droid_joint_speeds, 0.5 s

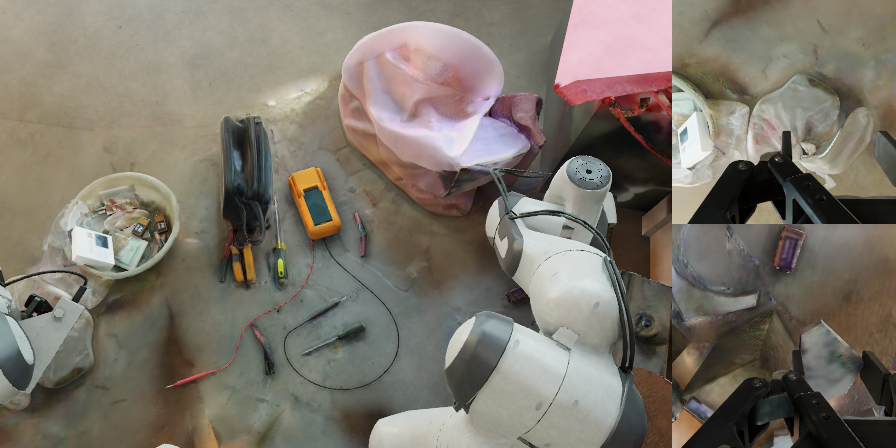R joints -6 -5 -37 -143 -14 144 26, 352 -598 163, 2 -13 -99, 86 50 -4, 46. L joints 26 -52 -4 -153 -1 107 -32, 284 382 342, 6 8 -99, -81 59 0, 63. Camera -10 -74 1315, 39 -8 -92, -20 -98 0

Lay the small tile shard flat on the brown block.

[-0.07, 0.13, -0.11, 0.14, 0.26, 0.02, -0.10, 0.63, 0.00, 0.00, 0.00, 0.00, 0.00, 0.00, 0.00, 0.29]
